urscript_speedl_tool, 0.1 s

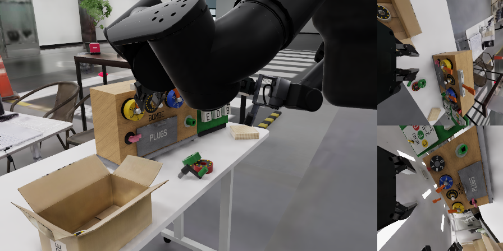R 95 207 1057, -94 -17 31, -23 -35 -91, 79. L -107 221 802, -25 80 55, 84 -10 53, 35. Camera 500, 0 33 94, 100 0 0

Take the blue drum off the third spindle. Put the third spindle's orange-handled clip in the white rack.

speedl(in_tool([0.061, -0.019, 0.034, 0.29, 0.14, -0.28]), a=5) # right
rq_move(63) # right
speedl(in_tool([0.066, 0.071, 0.034, 0.16, 0.26, -0.23]), a=5) # left
rq_move(173) # left
